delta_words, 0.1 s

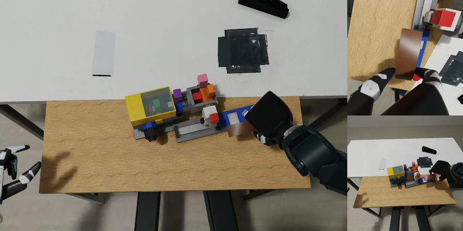R 192 852 235, -5 99 15, -40 -16 90, 28, tips 8 72 188, 24 120 186, 7 87 132, -14 98 127, -34 112 121. L -308 787 148, 84 0 55, -46 -54 70, 36, tips 10 98 185, 0 140 196, 15 94 146, 37 102 140, 57 114 131. Camera 1017, 0 96 29, 100 0 0

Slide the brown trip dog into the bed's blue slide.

R right 9 down 38 away 1 tipnear 5 tipright 2 close 28t500500500i500500500r500500500 L open 6t500501499i500499500
